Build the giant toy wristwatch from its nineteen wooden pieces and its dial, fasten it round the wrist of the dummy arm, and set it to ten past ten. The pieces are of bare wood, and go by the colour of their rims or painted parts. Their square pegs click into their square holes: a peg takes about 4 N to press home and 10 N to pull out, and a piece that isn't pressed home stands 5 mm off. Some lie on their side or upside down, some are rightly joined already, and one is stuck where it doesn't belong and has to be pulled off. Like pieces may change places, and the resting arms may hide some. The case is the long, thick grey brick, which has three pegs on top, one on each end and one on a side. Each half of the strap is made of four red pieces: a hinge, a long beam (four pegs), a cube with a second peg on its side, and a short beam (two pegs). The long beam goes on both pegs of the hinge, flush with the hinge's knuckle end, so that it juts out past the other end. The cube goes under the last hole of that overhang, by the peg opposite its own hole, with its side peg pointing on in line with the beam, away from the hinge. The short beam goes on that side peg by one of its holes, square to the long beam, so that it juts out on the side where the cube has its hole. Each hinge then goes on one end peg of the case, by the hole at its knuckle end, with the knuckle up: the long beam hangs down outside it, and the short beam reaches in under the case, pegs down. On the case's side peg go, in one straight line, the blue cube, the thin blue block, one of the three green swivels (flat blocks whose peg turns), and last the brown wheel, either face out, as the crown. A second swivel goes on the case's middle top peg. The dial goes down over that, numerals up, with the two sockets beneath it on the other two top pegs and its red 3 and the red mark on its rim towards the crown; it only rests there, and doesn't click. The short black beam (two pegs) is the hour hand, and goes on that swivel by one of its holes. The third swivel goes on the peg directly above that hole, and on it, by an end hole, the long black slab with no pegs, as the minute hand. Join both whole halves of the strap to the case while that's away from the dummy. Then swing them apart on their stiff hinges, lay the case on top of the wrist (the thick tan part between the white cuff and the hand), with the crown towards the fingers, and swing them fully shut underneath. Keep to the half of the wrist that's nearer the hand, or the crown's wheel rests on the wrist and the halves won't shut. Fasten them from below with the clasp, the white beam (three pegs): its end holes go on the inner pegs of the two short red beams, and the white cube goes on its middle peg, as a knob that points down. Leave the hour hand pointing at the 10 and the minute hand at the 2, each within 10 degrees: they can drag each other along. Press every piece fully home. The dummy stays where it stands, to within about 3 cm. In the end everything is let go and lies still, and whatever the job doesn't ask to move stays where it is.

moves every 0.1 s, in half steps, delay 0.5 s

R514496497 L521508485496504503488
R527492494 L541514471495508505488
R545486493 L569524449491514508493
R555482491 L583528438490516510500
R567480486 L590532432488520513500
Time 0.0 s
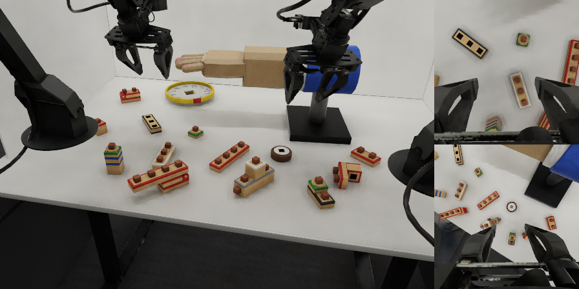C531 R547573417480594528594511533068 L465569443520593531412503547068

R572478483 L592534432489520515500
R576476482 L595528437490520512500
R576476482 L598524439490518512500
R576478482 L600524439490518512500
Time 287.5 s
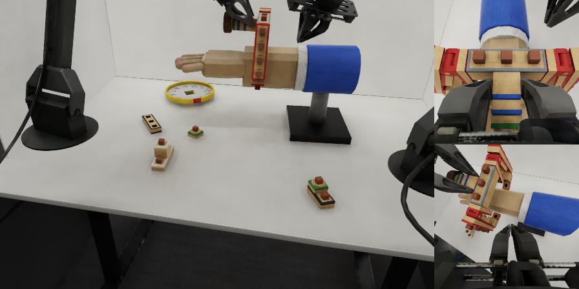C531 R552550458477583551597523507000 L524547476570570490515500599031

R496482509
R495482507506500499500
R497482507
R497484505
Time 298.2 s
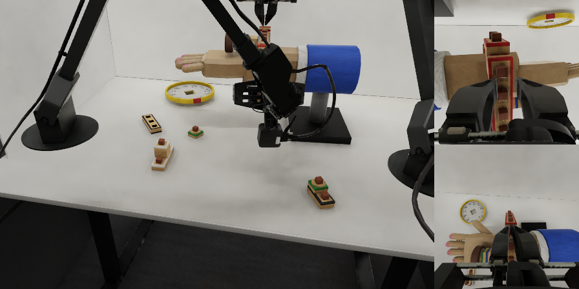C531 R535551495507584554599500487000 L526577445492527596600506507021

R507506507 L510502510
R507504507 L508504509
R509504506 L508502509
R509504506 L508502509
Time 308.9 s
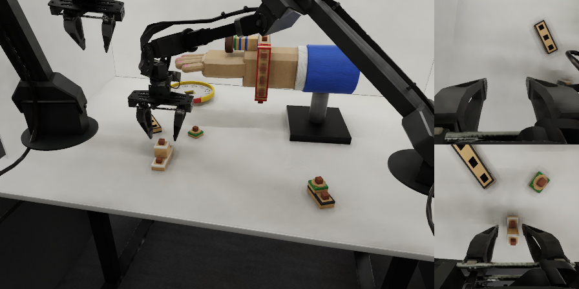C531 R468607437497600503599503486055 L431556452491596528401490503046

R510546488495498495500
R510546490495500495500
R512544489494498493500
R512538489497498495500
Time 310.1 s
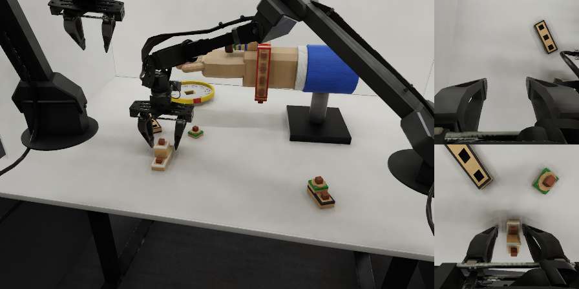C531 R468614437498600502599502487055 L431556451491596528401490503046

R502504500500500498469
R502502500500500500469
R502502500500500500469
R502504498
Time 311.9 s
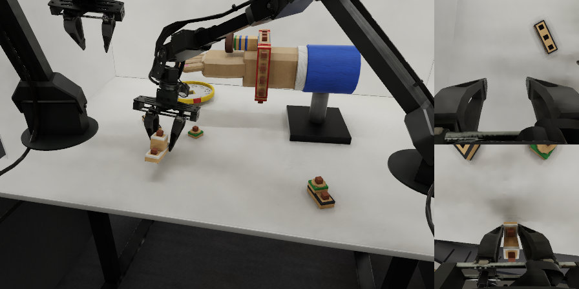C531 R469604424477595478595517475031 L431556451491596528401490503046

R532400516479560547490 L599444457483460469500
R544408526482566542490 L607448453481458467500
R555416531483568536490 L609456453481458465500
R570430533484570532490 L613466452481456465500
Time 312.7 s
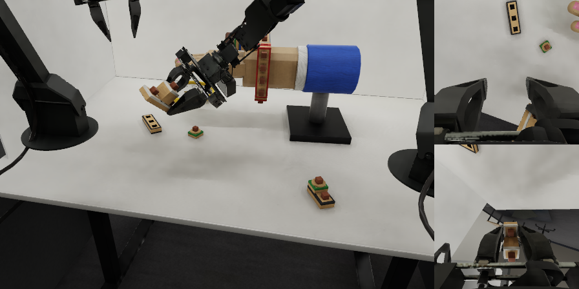C531 R477574420420558489542544421031 L455546441510599512407513467046

R626502517482572512490 L617502451480454461500
R604508509483556508490 L615520452480456463500
R581510508487542505490 L611530453479458468500
R546508503493524504490 L589540465485472477500
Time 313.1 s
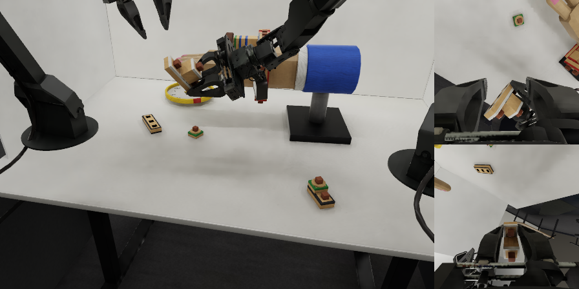C531 R492566424414547520500539408031 L475541433529596505426525438046

R523506503496512503490 L567550480491484486500
R509504504498506500490 L533540493495492495500
R507504507 L511524496496496499500
R507504505 L500514498
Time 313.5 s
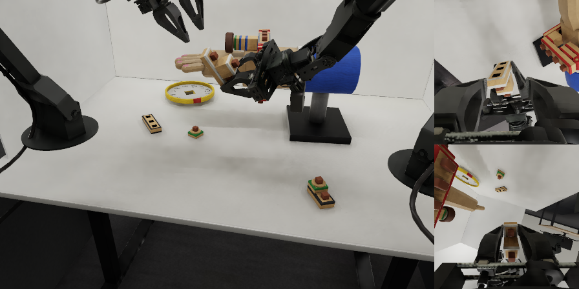C531 R510567425423546544467530411031 L496542426548587505454530417046

R505504503 L498512498
R503502504 L497510496
R503502504 L497510496
L498506498
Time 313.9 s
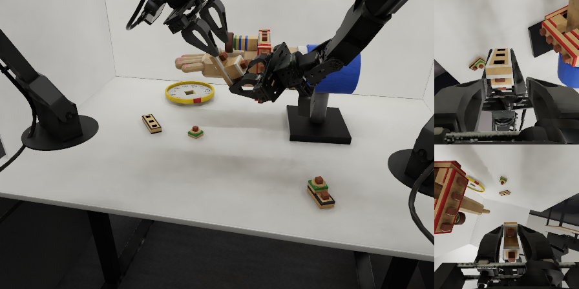C531 R512567425425546547462529412031 L505547423554584506461531413046

R502504502
hold
hold
hold
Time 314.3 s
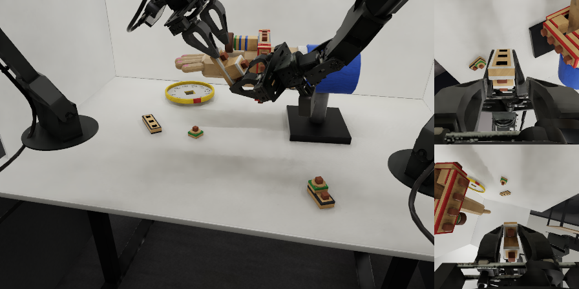C531 R512567425425546548462529412031 L505548423554584505461530413046

hold
hold
hold
hold
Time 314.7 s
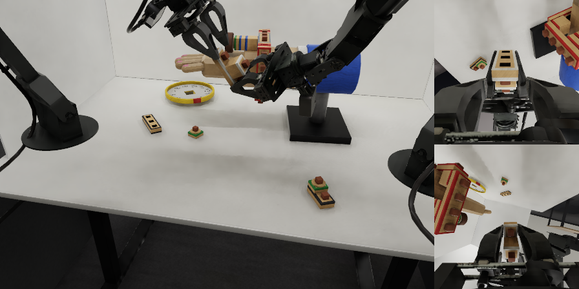C531 R513567426425546548461529412031 L505548423554584505461530413046

L502504500
L504510501
L506514501
L508514500502500500500
L510512498
L512512498
L511512496502502502500
L510510498
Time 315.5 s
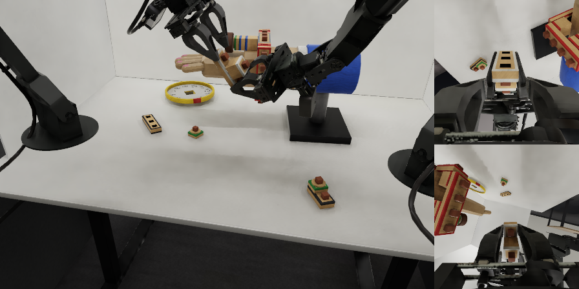C531 R513567426425546548462529412031 L505550424553585505462529412046

L509510496
L509512496
L510512498
L511512496
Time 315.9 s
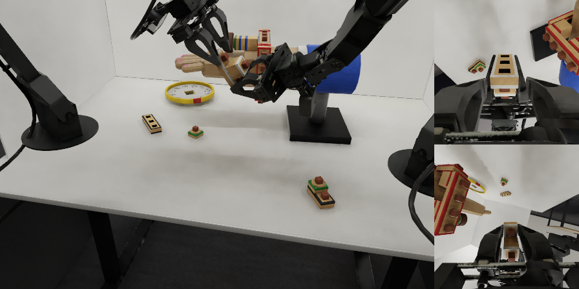C531 R513567426425546548462529412031 L506552424553584506463530412046

L512512498
L511510496
L511508496
L509510496
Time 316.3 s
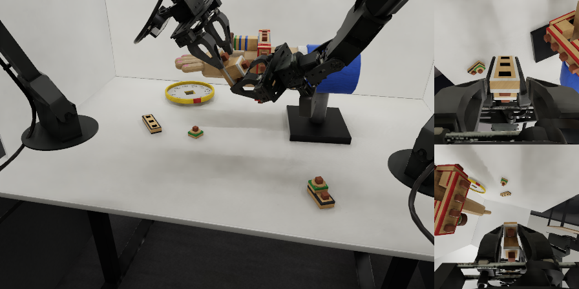C531 R513567426425546548462529412031 L507554424553585507463530412046

L507506496
L505504495
L505500495
L505500495
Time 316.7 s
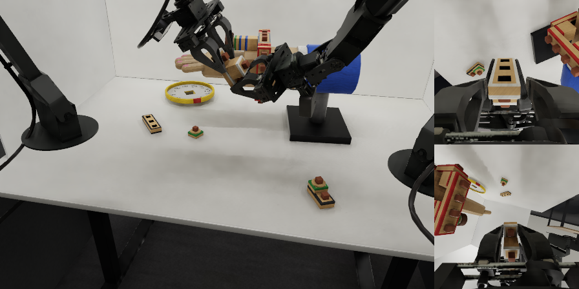C531 R513567426425546548462529412031 L508556424552585507463530412046

L503500495
L503498495
hold
hold
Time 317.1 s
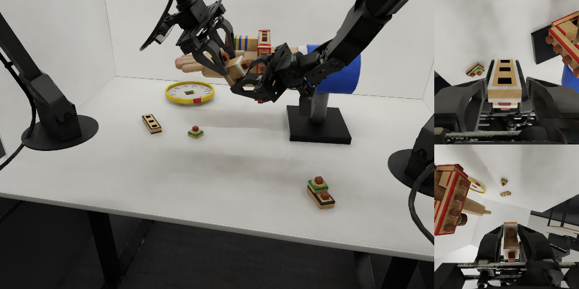C531 R513567426425546548462529412031 L509557424552585507463530412046

L502500500502502500460
L500500500502500500460
L500498500502500500467
L500500500500500500470
L500500500500500500470
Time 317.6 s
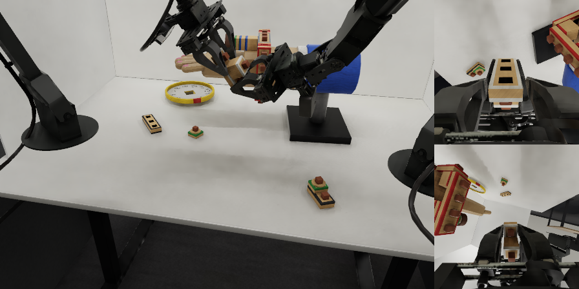C531 R513567426425546548462529412031 L509557424553585506462530412046

L500498500500500500470
hold
hold
hold
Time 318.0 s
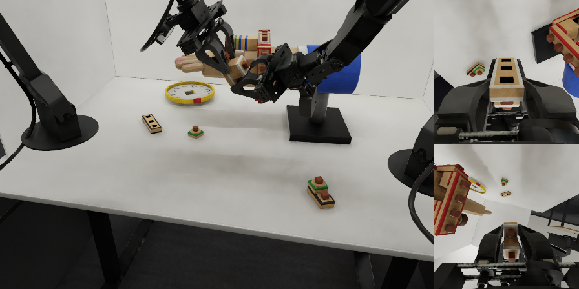C531 R513567426426546548461529412031 L509557424553585507462530413031

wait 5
R500498500500500502522
R500500500500500500522
R500502498500500500519
hold
hold
hold
hold
R514492489
R530484479
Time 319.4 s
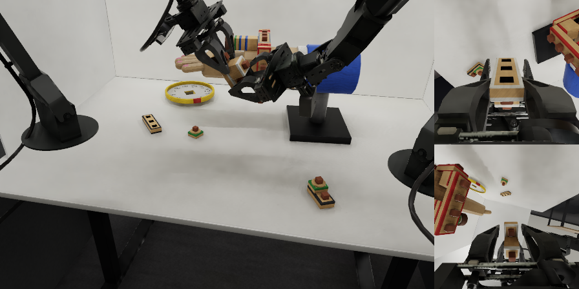C531 R513567426425546548461529412052 L509557424552585506462530413031

R551470469
R566462466
R580458463
R589456465
R596460470502498498460 L495498503
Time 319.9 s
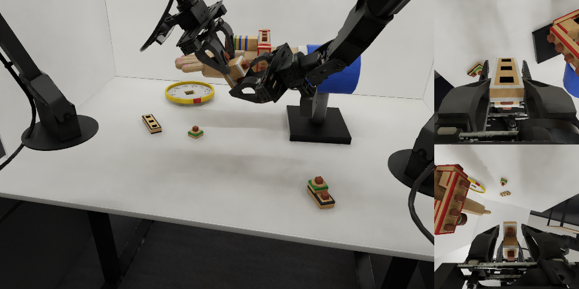C531 R514566424425546547462529412052 L509557424552585506462530413031

R597464476499498496460 L489496504
R594468483498500500471 L470500512512504508490
R588468490495502505490 L450506523522504516490
R559480510491506516500 L470532521539510529490
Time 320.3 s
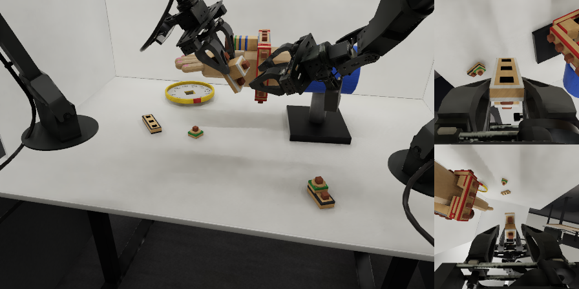C531 R527558418425545548461528412052 L509557424553585506462530413031

R532488526489510525500 L499554515553514538490
R510498537486510530500 L523566501558520543490
R505500542488512531500 L529568500558524545490
R505502546488512531500 L528568507561524547490
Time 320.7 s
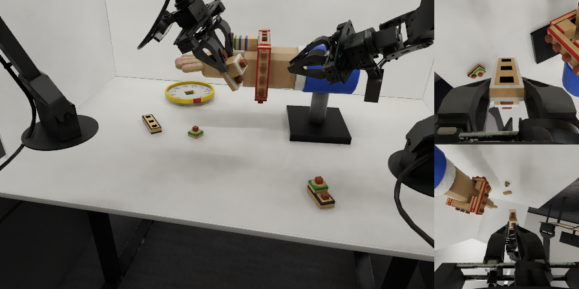C531 R543553414424545547461527412011 L506556425550586511459534416031

R507502545488512533500 L528570508565526550490
R505502546486514533500 L528572508568528553490
R508502547486514533500 L530572508572528554490
R506502548486514531500 L531570512573526556490
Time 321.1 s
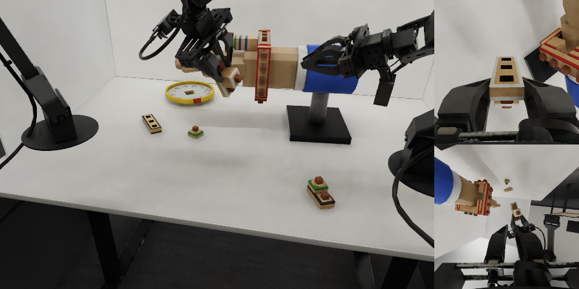C531 R546553417420536548453512412011 L508565426532588535446547431031

R505502544488512531500 L537564511574526554490
R503502544488512533500 L541558510574524552490
R498502541488510533500 L540558508574524550490
R498502541488510533500 L538558508574522550490
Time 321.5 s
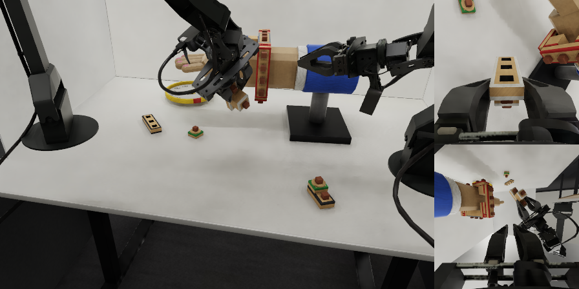C531 R546554424418525551446494416011 L513578427513576564424549457031

R498504541486510533500 L540556506574522550490
R500504541486510533500 L537550529567518546490
R498504541485510534500 L539544549561518540490
R498502541486510533500 L528520596540510524490
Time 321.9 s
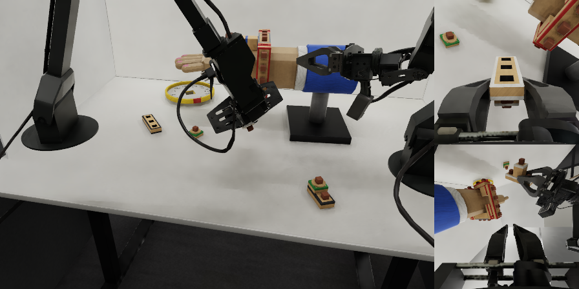C531 R547556430418514555443477421011 L520591428505545589406533488031

R498502541486510533500 L515500634521502512490
R500502539486510533500 L510486655507498505490
R500504539486510533500 L506484660
R500504539486510533500 L509484645
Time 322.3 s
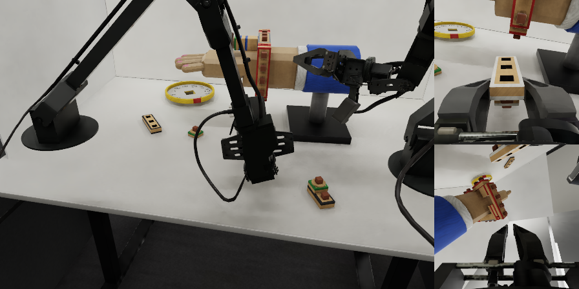C531 R547557436420503560444460427011 L528602431510509599401506509031

R498502539486510533500 L511486634
R498502539486510533500 L508488596
R497502537486510533500 L505488564
R497502533488508531500 L504486530
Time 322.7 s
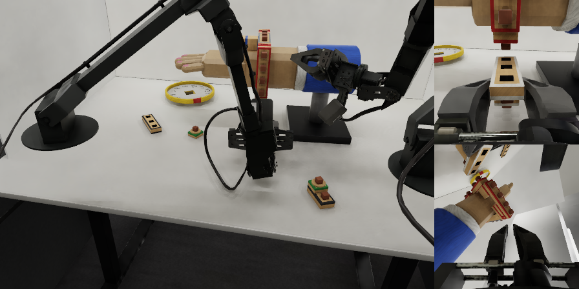C531 R547559443424494565449444435011 L531603455511503599401500511031

R498500529490506529500 L505486513
R499498525493506524500 L499486506
R499498523494506520500 L497488507
R499496515497502513500 L495488507
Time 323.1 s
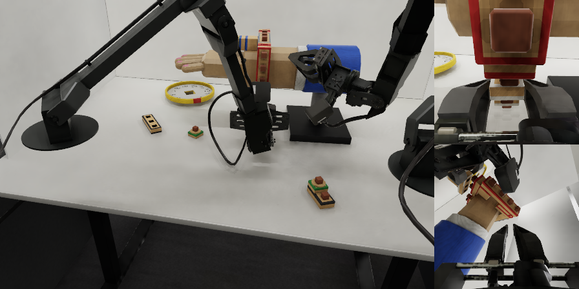C531 R547561449431486571457429444011 L532603474510503599401500510031

R498496509497500507500 L495488507
R499492504 L495488507
R497492505 L497488505
R496490503 L497490505
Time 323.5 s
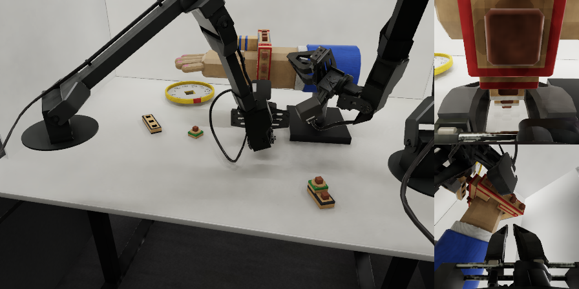C531 R547562453437481576465420451011 L533602474511503599401500511031

R496492501 L498494502
R498492500 L498492502
R498492502 L498492502
R500494502 L498494502
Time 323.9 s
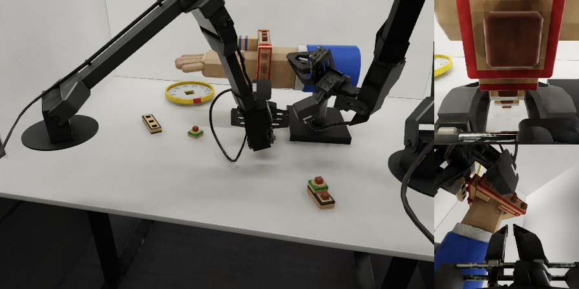C531 R547562454438482576465420452011 L533602474511502599401499511031

R498494500 L500496502
R500496500 L500498500
R500496500
hold
